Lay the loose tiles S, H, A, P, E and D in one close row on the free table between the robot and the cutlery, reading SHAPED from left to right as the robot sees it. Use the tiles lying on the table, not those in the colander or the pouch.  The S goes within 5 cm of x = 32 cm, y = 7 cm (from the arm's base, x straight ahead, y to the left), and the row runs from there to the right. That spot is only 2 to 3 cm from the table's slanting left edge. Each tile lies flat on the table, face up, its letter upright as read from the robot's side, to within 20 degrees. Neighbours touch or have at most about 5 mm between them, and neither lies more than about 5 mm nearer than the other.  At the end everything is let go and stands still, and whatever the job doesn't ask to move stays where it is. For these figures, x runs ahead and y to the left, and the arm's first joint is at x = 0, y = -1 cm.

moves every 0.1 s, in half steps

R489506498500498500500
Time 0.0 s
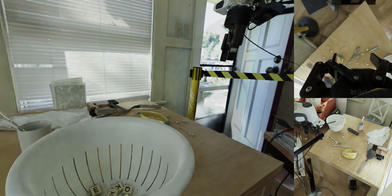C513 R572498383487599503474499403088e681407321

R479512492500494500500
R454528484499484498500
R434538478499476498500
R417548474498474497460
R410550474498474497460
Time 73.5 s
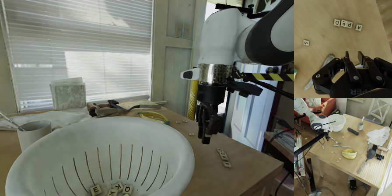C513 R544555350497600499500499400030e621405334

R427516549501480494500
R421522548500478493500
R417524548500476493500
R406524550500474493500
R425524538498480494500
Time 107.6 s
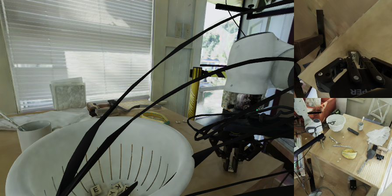C513 R561571337500600500403500524022e613408328

R499500498501500502527
R499500498501500502518
R502500499500500500508
hold
hold
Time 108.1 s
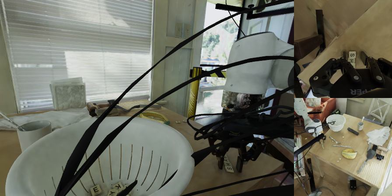C513 R561571337500600500403500524044e614408329

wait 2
R502490499
R501480497
R501454502
R504432502
R509406514
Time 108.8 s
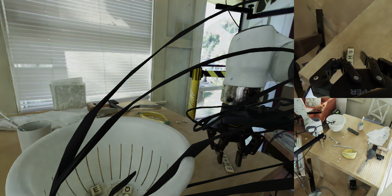C513 R560566338500600501403500523044e620406330

R514388522
R521382541
R524384553
R527398561
R526410564
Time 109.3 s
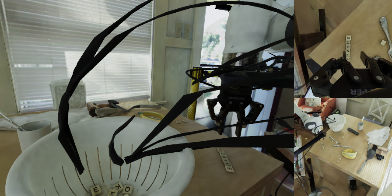C513 R562547346500600499403500523044e644401336

R523434552
R518454540
R514474526
R511488517
R509496514
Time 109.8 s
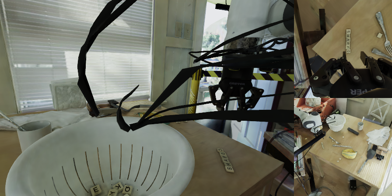C513 R564540351499600498403499524044e656401338

R506500513
R504500514
R503500512
R502500511
R502500511
R501500509
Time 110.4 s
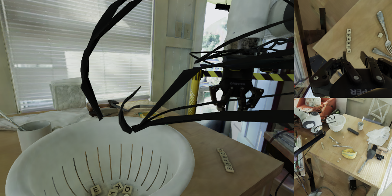C513 R565540351499600499403499524044e656401338

R501500509
R501500509
R500498507
R500498507
R499498506
R499498506
R499498506
R499498506
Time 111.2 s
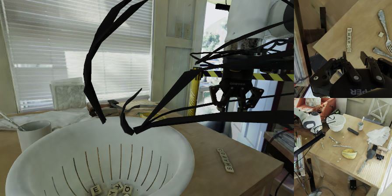C513 R565540352500600500403500523044e656401338

R497498507
R496498505
R497498502
R497498502
R497498502
R496498500
R496498500
R496498500
R496498500
R496498500
R496498500
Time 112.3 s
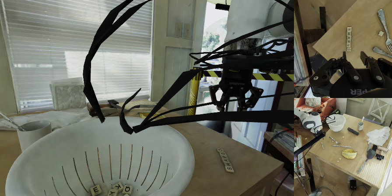C513 R565540352500600500403500524044e656401338

hold
hold
hold
hold
hold
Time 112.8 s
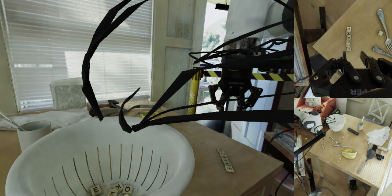C513 R565539352500600500403500524044e656401338

hold
hold
